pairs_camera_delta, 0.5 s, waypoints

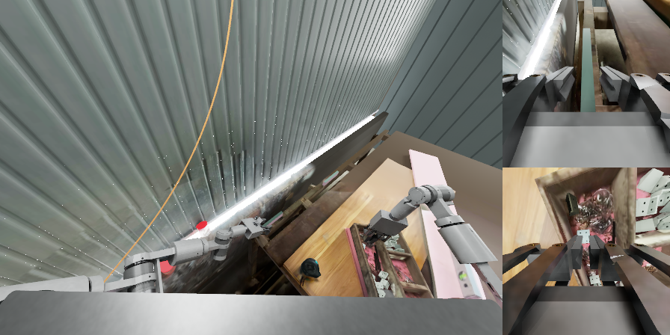R 559 342 812, -1 72 69, 92 28 -28, 9. L 89 322 975, 59 14 79, 63 54 -56, 40. Base. Camera 915, 1 -72 -69

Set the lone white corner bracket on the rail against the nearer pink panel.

R: position x=-1 y=+22 z=+24 rotation rx=+0.1 ry=-1.6 rz=-1.1 grip=-2 | L: position x=+0 y=+0 z=+0 grip=+1 | base forward=+0 left=+0 turn_left=+0.0
